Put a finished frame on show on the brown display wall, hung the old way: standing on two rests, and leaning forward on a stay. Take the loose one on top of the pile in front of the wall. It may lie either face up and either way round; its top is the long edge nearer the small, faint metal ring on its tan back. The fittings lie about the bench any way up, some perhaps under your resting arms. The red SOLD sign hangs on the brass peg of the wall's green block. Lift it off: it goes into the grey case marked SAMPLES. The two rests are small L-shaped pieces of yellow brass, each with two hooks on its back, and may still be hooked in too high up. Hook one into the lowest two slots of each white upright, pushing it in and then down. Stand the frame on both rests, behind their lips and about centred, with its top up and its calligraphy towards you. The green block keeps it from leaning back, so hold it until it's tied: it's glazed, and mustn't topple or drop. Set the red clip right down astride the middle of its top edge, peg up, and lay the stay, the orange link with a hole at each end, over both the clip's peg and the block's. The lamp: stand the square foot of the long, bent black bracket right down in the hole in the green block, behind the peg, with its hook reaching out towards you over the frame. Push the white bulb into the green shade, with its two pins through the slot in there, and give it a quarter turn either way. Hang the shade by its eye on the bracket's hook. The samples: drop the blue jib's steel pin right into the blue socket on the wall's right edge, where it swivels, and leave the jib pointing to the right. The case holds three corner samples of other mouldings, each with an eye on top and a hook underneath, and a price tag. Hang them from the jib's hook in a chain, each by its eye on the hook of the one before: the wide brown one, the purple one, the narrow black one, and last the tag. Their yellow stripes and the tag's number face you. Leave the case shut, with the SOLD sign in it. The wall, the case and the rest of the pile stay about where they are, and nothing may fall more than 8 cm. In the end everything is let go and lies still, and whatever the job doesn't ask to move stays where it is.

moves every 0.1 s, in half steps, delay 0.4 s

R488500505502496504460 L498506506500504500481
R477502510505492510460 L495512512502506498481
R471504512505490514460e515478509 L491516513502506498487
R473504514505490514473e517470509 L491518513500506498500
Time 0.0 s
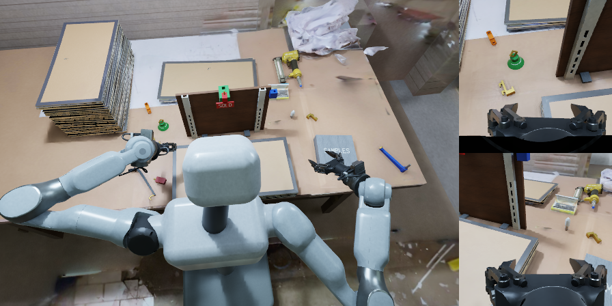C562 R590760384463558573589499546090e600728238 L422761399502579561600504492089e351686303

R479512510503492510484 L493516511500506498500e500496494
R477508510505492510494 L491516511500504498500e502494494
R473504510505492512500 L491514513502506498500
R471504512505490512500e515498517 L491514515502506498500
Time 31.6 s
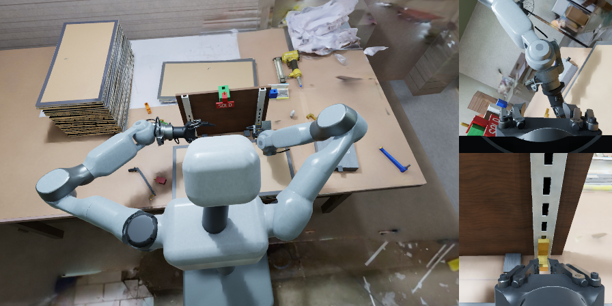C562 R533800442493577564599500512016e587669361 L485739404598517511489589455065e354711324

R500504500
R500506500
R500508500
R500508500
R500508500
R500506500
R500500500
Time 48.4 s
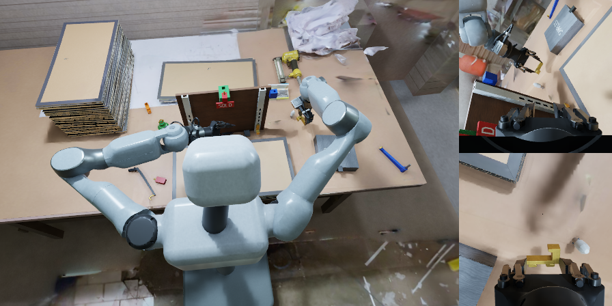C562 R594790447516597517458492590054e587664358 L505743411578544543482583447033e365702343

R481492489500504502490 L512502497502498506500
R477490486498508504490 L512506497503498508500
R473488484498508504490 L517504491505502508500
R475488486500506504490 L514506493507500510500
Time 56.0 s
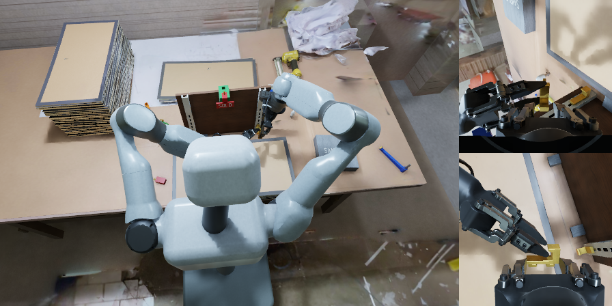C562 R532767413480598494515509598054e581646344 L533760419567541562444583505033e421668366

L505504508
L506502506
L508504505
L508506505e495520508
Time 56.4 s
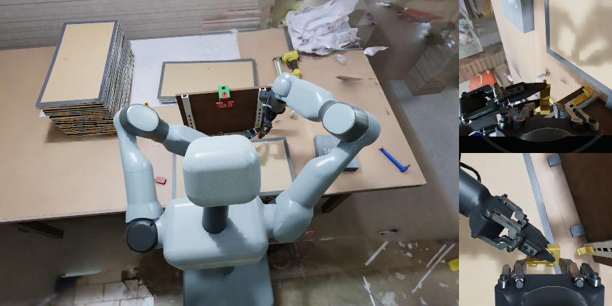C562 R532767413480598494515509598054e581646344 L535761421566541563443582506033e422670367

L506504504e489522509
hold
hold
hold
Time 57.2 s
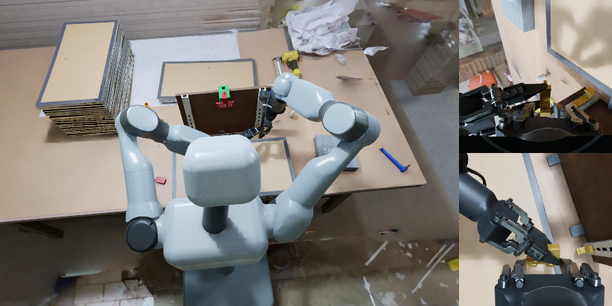C562 R532767413480598495515509598054e581646344 L536762423566541563444582506033e421675369

L500500500500500500485
L500500500500500500485
L500500500500500500485
hold
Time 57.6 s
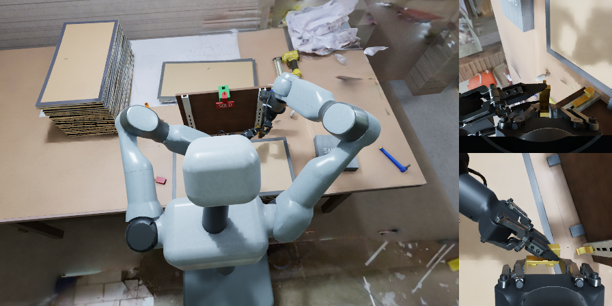C562 R532767413480598495515509598054e581646344 L536762423566541563443582506016e421675369

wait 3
R498500500500500500514
R500500500500500500512
R502488500500500500510
R506476504 Le488516505
R511470509 Le484520505
R513470509
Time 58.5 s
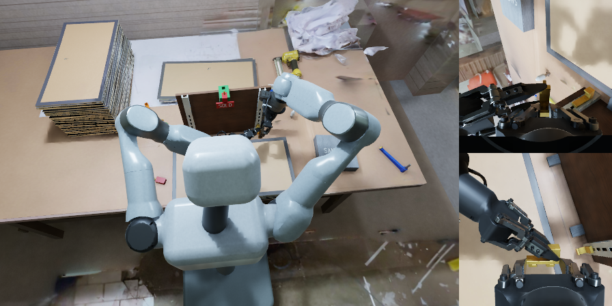C562 R532767413480598494515509599059e581646344 L536762423566541563443582506016e421675369

R513470507e491484485
R513470507e489484485
R513474507
R521486506502502498500 Le484520505
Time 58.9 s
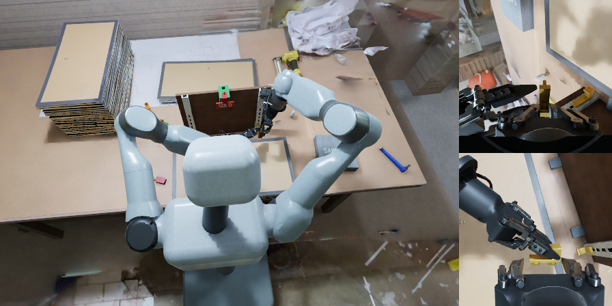C562 R532763413479598494514510599064e581645342 L536763423566541563443582506016e419677370

R530494504502502496500 Le484520505
R534498501500502494500
R534498501
R534498503502502496500
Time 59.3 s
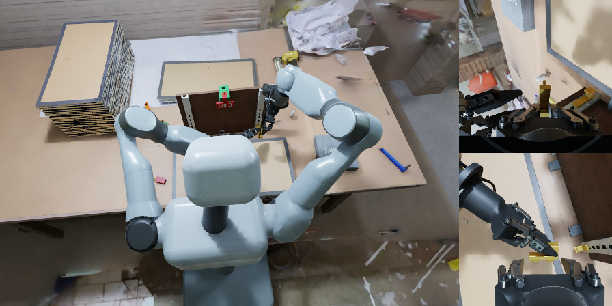C562 R534758413480598494514509599064e579643340 L536762423566541563443582506016e419677370

R536498501502502494500
R534498499
R534502499500502496500 L492500503496498498490
R534504499500502494500 L488502505490496495490
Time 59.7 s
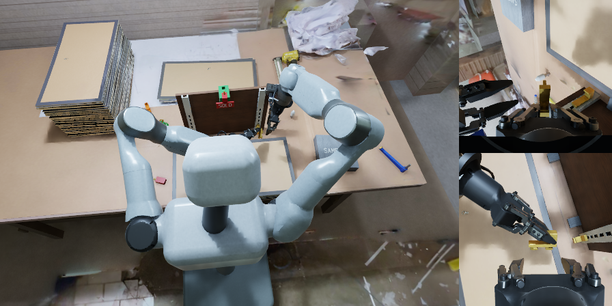C562 R540758413483598494515509598064e580642339 L536763423566541563444582506016e417679370

R534504499 L484502505488494495490
R534504501500502496500 L484502505488494495490
R534506499500504494500 L486502507488494495490e470520498
R528504502 L490504505490496495490e474520500
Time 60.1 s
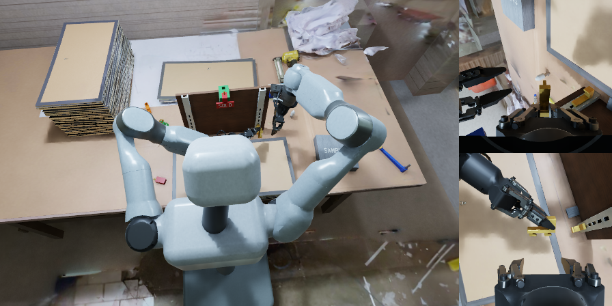C562 R546758412486599493516509598064e580642338 L535762423566542562444583504016e416680370

R528506500502502496500 L490502505492496495490
R532506500502500496500 L486502505490496495490
R532506500500502496500 L486502507488494495490
R532506500500502496500e520510498 L485502509488494495490
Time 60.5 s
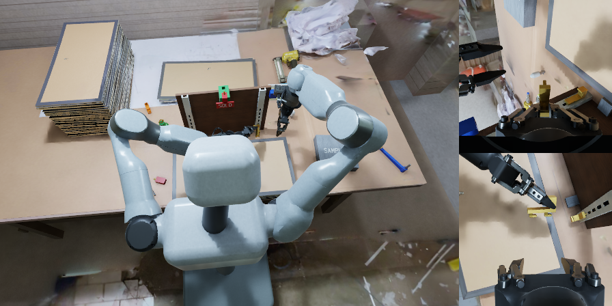C562 R552759411489599493517509598064e581642337 L532763425565545561447585494016e411682370

R534506499500502494500e522512496 L486500505489496493490
R522504500 L486502507492494495490
R522504500500502498500 L490502503490494497490
R530506500502502496500 L488502503490494495490
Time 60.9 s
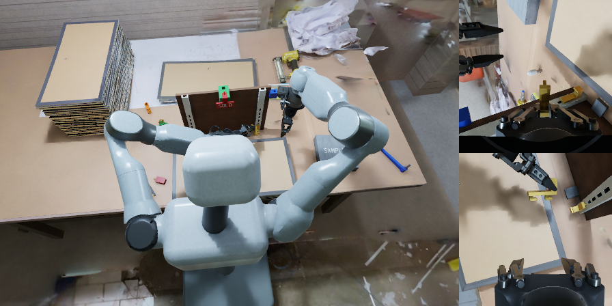C562 R557760411493599493517508598064e582642337 L529764426565547560451586486016e407684369

R536508499 L485500507489494493490
R534506499500500496500 L484504505490492495490
R534506499500502494500 L484502505490492495490e492496495
R528506500e520512496 L488502503492496495490e496490494
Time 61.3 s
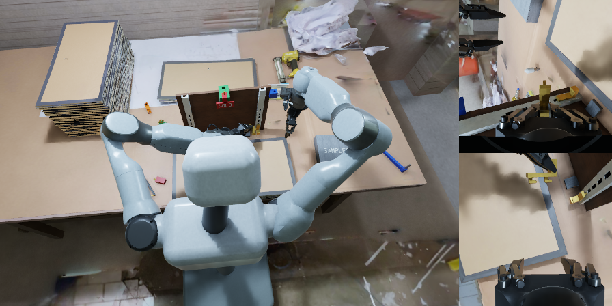C562 R562761410495600493518508598064e584644336 L527764427564549559455586477016e403685368

R528506500500502496500e524514494 L486500507494494496490
R524506498500502498500 L482504505492492497490
R528506500502502496500 L484502505490492495490
R534506499 L484504503490492495490
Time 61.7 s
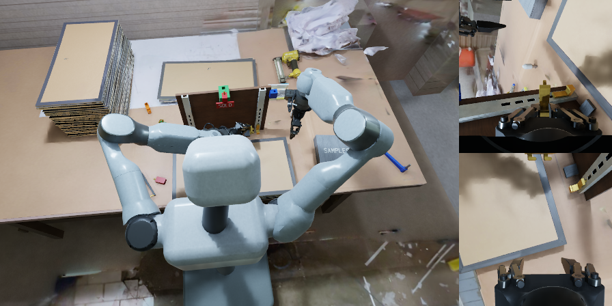C562 R568763410499600492518508598064e585644336 L524765428563551558460586469016e400686367

R534508497500502496500 L486502503490492495490e494490494
R528506500 L488502503492494495490e500482494
R528506500502500496500e520512494 L486500505494494496490
R532506498502500494500e524514494 L482506503492492497490
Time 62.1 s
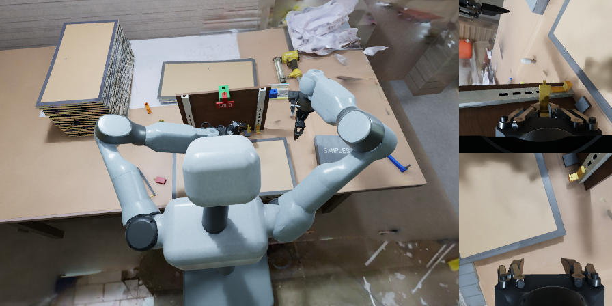C562 R573764409501600492519507598064e588646335 L520765430562553559464585461016e398686366

R526506498 L482504503492490495490
R528506498500502498500 L484504501490490495490e498486494
R534508497500504496500 L486502499490492495490e502478494
R528506498 L488500503496494496490
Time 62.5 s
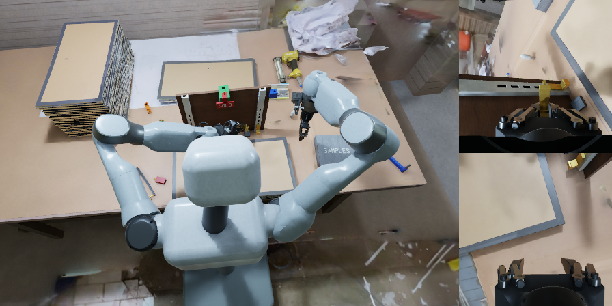C562 R579765409505600492519507598064e590647334 L517766430560554558470583454016e397684365

R528506500502502496500 L486504503494494496490
R532506500502500494500e520514494 L484506499492492495490e500486494
R534506497500500494500e522516494 L484502501492490495490e502478494
R526508498 L484504501492492497490
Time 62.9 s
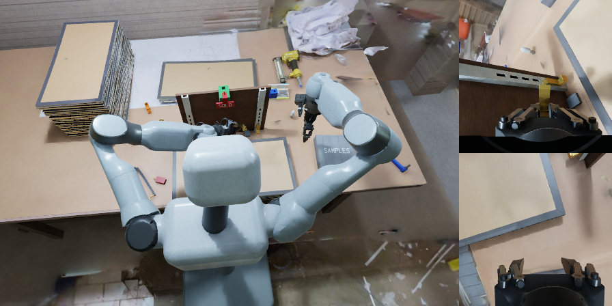C562 R584767408507599492520507598064e592648334 L514766431558556559476581447016e396683364

R528506500502502496500 L486506499492492495490
R528506498 L486504501492492497490
R528506498500502496500 L488502501494492496490e510474493
R532508500 L488502501494492494490e512468493
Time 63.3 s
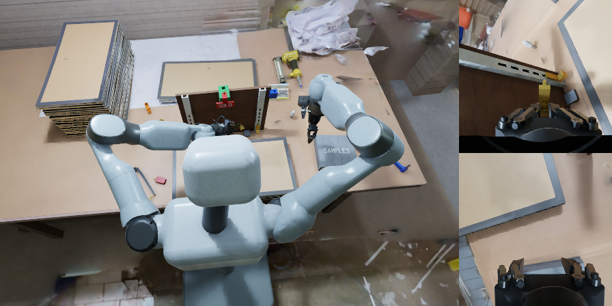C562 R590768407511599492520506598064e595650333 L510767432557557559483579441016e395681363

R534508499500502496500e522516494 L482504501494490496490
R534508497502502494500e523518492 L482506499492490497490
R526510498 L484504499492490495490
R522506498500502498500 L488502499494492494490e508476493
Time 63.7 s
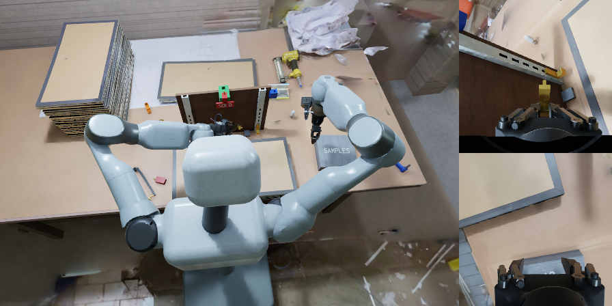C562 R595769407513599492521506598064e596651332 L507768432555559559489575435016e394679362

R528506498500502496500 L490504499494492496490e514468493
R532508498500502494500 L484504501494492498490
R534508497e517516493 L482506501494490496490
R536508497502502496500e521518492 L480504502494490494490e501484492
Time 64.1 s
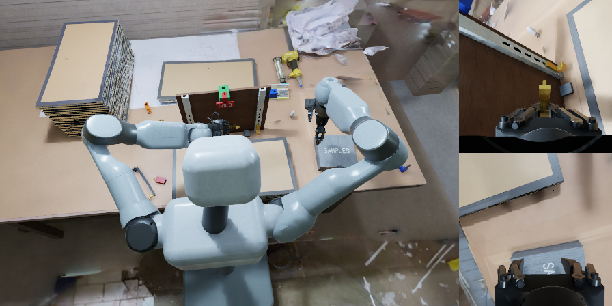C562 R600770406516598492521505598064e599653331 L503769433553560560497572430016e394678361

R530510498502502496500 L486504497492490495490e508476493
R524506498 L486502501494492498490
R526506498500502496500 L488504501496492496490
R532508498e516516495 L484504501494490494490
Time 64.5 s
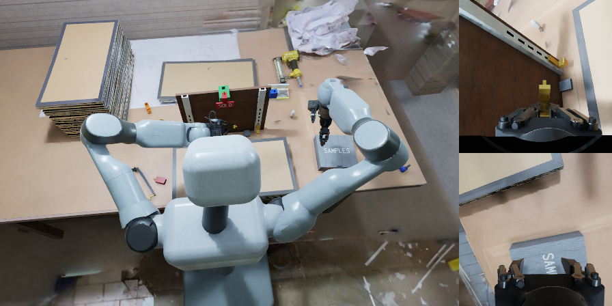C562 R606772405519598491522505597064e600654331 L500770433550562561504568427016e394675360

R536510497500502496500e519520493 L484506497492488495490e508482493
R530510498502502496500 L486504497494490494490e514474493
R528508500 L484504499496490498490
R526508496500502496500 L484506499494492498490
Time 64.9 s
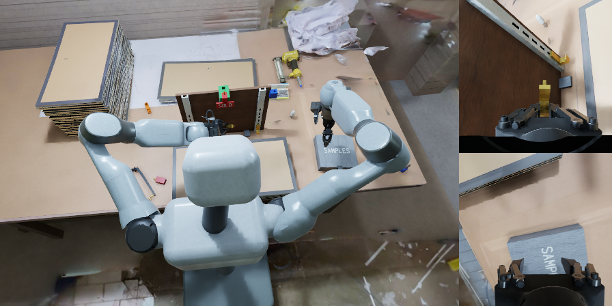C562 R611773405522597491522504597064e601655331 L497770433548563561511565425016e395672359

R530508496 L488504499494492496490
R532508498500502494500e516516495 L486502499494488494490e504488496
R534508497502502494500e517518493 L486502501496488494490e508484495
R526510498 L484504499496490496490
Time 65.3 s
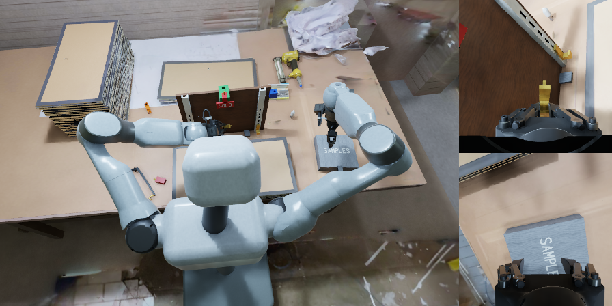C562 R617774404525597491523503597064e604658330 L493772433545565562519560423016e395670358

R532508498500502496500 L482508497494490496490
R530508498 L486506499496492496490
R528508496500502496500e514516495 L488504499496490496490e506488496
R532508498502502494500e515518493 L488504497494488494490e508486495
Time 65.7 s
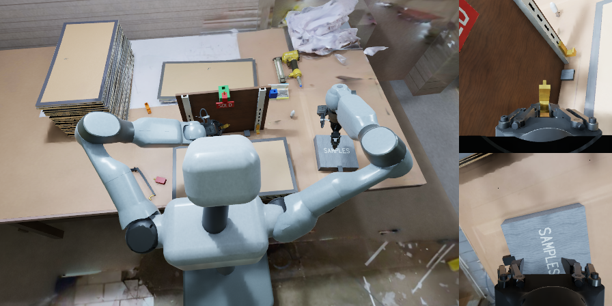C562 R622775403528596491523503597064e606660329 L490772433542566562527556422016e395669357

R528510498 L484504497496490496490
R530508498500500496500 L482506497496488496490
R534508497500502494500 L484508497494488496490
R528508498 L490506497494492496490
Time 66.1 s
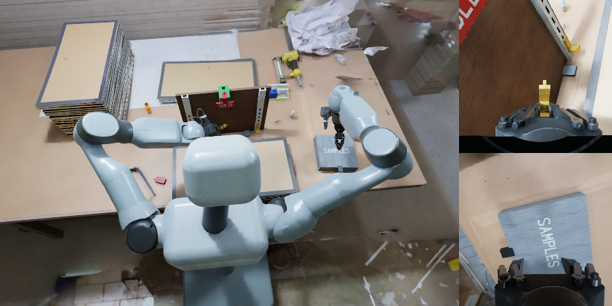C562 R628777403531595490524503597064e607662329 L487773433540567563535552422016e394668356

R530508496500502496500e515518493 L490502499496490496490e504490496
R532510496500502494500e517522493 L486502501496488494490e506488496
R528512496 L484504499496490496490
R530510496500502496500 L482508499496488496490
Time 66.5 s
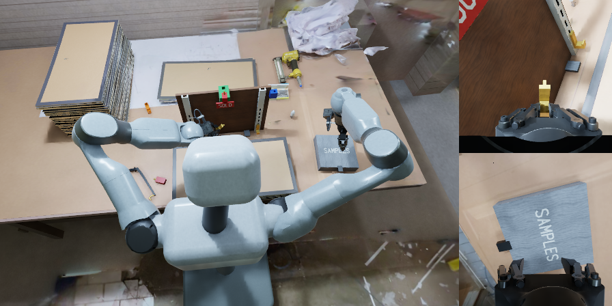C562 R633778402533594490525502597064e608663329 L483774432536569563543548423016e394668356

R534510495500502494500 L484506499496488496490
R528510496 L490506497496490496490
R528510496500502496500e512516495 L490504497498490496490
R532510496e514520495 L488506497496488494490
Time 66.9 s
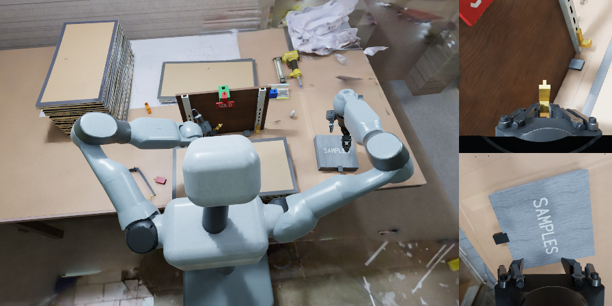C562 R638779402536593489525501597064e611666328 L480775433533569564550544426016e394667355

R528512496500502496500 L488506495496488494490e500496496
R532510496500502494500 L488504497496488494490e502494496
R534510493500502494500 L484506497496488496490
R528508494e512518495 L486504499498490496490
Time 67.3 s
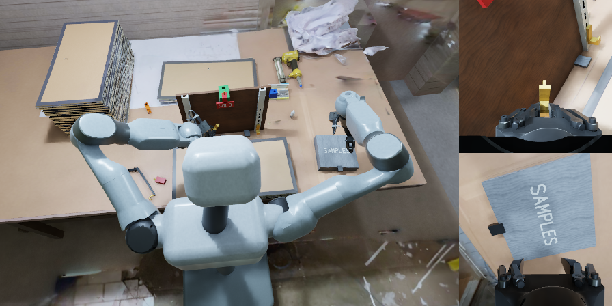C562 R644781401540591489526501597064e611668329 L477776432530570564558541429016e392668355

R528510494500502496500e514520495 L488506499498490496490
R526512498500504496500 L488508497496490496490
R530510496 L488506497496488494490
R532510498500502494500 L486504497498486494490
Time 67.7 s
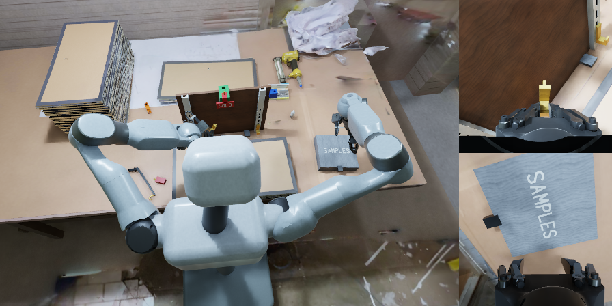C562 R649782400543590488526500596064e612670329 L474777432527571565565536433016e392668354

R534510495500502494500 L488506497498488494490
R528510494e512518495 L492506497496492496490
R530508494500502494500e512522495 L490504497498490496490
R528512496 L488504499498488496490
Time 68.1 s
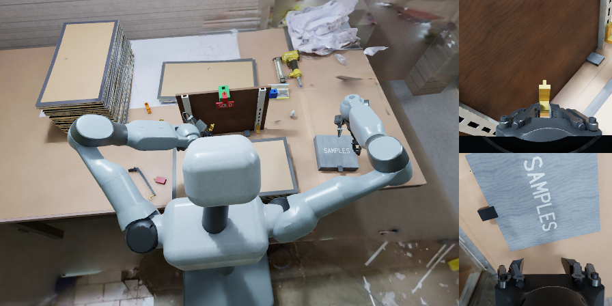C562 R654784400545588487528500596064e614673329 L471778432523572565572533439016e390669354

R528512496500502496500 L488508497496488494490
R532510496500502494500 L488506499498488494490
R532510496500502494500 L486504499498486494490
R528508496 L492504497498490496490
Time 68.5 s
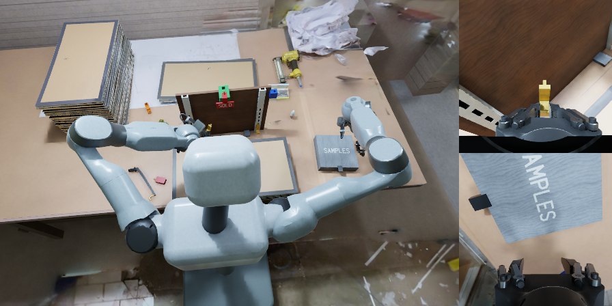C562 R660785399548587486528500596064e615675329 L468780431520573566577529444016e389670354

R526510496500502496500 L492504497498490496490
R530510496500502494500e508520503 L490506497498488494490
R532510496499504492500e508524503 L490508497498488494490
R530514494500504494500 L488508497498488496490
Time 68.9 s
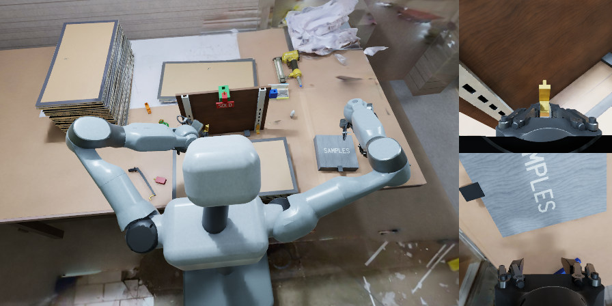C562 R665787398551585485529499596064e615677330 L465781431517574566583525451016e388671354

R532514494 L488506497500488496490
R526508496498502496500 L492504499500490496490
R528508496498502494500 L492506497498490496490
R530508498500502494500 L490506497498488494490
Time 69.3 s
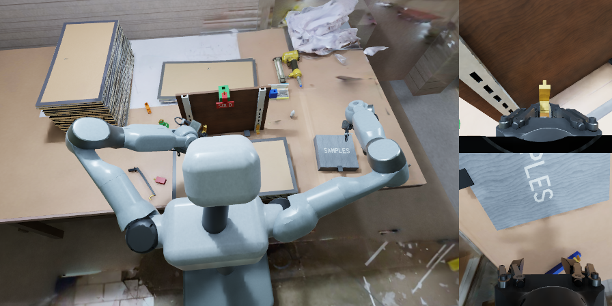C562 R671788397554583484531499595064e616680331 L462782430513574566588522457016e387673354

R532508496500502494500 L488506497498486494490
R532508496500502494500 L488506497498486494490
R532510494498502494500 L490506497500488494490
R528508496498502494500 L492506499500490496490
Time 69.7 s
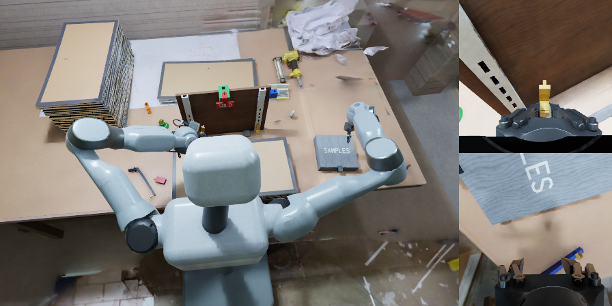C562 R676790396556581482532499595064e616681333 L460783429510575566592519465016e386674354

R528508496500502494500 L494508496500490496490
R528508498500502494500e501518508 L492506499500488496490
R532508496497504492500 L490508495500488496490
R532512494498504494500 L490506497500486496490
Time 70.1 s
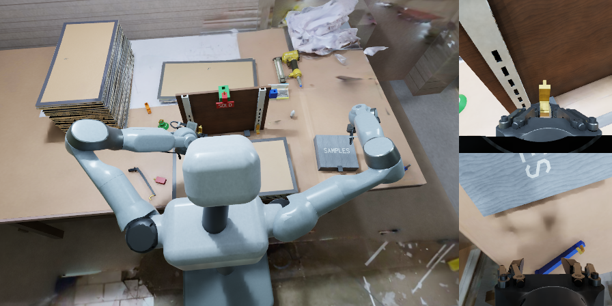C562 R681792395559578480533499594064e616683335 L457784429506575566595515473016e384675354

R532510494498502494500 L490508495500486496490
R526506496498502494500 L494506498500490496490
R526508498498502494500 L494508496500490496490
R528508500497502492500 L490506499502488496490
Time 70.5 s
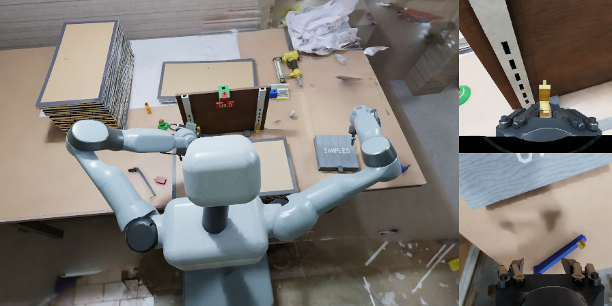C562 R686794395562576478534499594064e615686338 L455786429502575566598513482016e384677354

R530508496497502492500 L490506497500488496490
R528508498498502494500 L492506497500488496490
R526506498500502494500 L492506499502490496490
R524504498500502494500 L492506497500492496490
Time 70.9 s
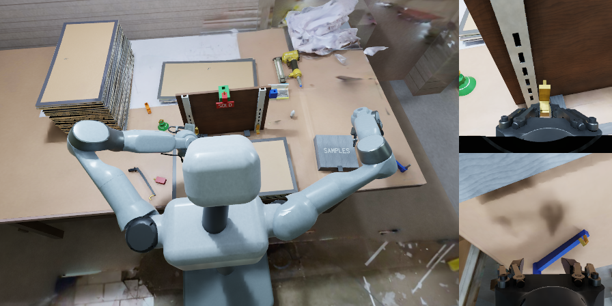C562 R691796394564573476536499593064e614688341 L453787428499574567599510491016e384679355

R520504496 L494506496500492496490
R520504498498500496500 L496508500500494498490
R518504501498502494500 L498514500500496498490
R516502501 L498512502
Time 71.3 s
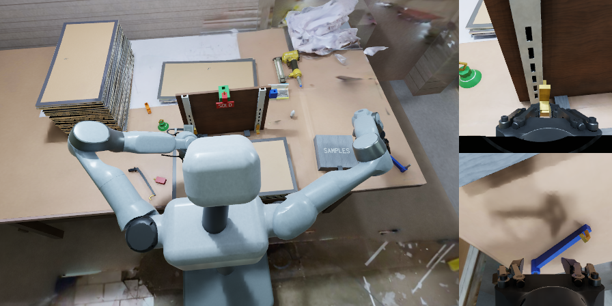C562 R696797393566570474537499593064e613691344 L451788428495574567600508499016e383680355

R516502501 L496512502500496500490
R516502499500500496500 L496512504
R514502499 L496512502
R512502501500500496500 L496512500500498498490
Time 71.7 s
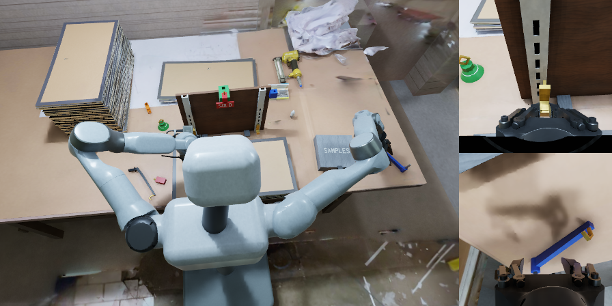C562 R699798393568568472538500592064e612693347 L450790428494574567600506503016e383682355

R512500501 L498510502502496498490
R512502501500502496500 L496510502
R512502501 L496510502
R512500501 L496512502500498500490
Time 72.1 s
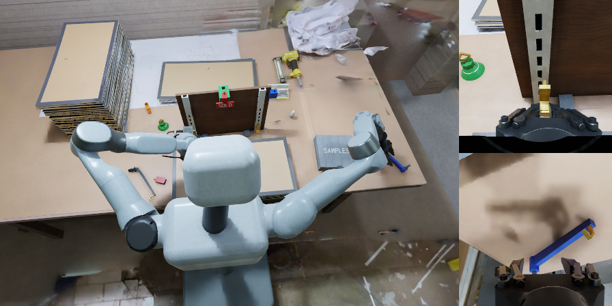C562 R701799392569567472539500592064e612695348 L449792428493574566600505504016e384683356

R512500501500500498500 L496512502
R514500501 L496510502500496500490
R512502501500500496500 L498510502
R512502499 L498510502
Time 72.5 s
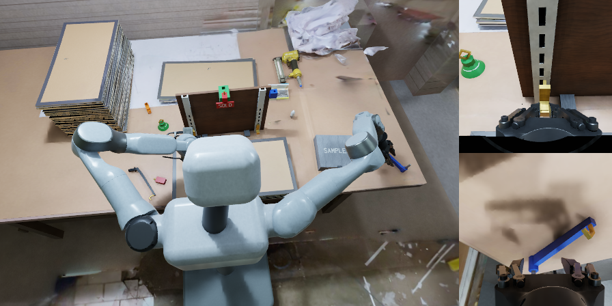C562 R703800392570565471539499592064e611697350 L449793428492574567600505506016e384684357

R508500501 L498506500
R506498502
R504498502
R504498502
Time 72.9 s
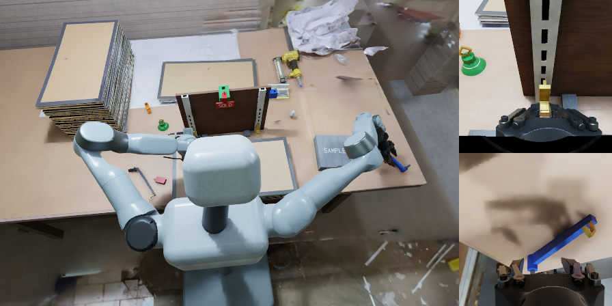C562 R705800392570564470540499592064e610698351 L448795429491574567600505508016e384685358

R504498502
R504498502
hold
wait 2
L500504502
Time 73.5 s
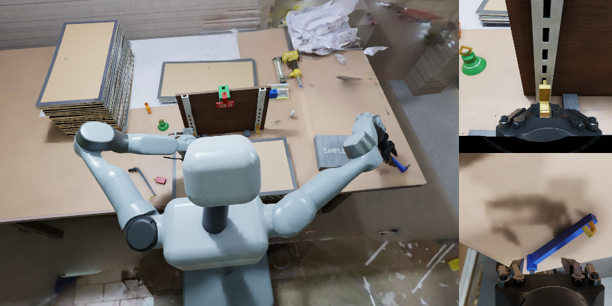C562 R706800392571564470540499592064e610699351 L448796429491574567600505508016e384686358

L500508504
L498506504
L498506506
L498506506
L496506504
L498502506
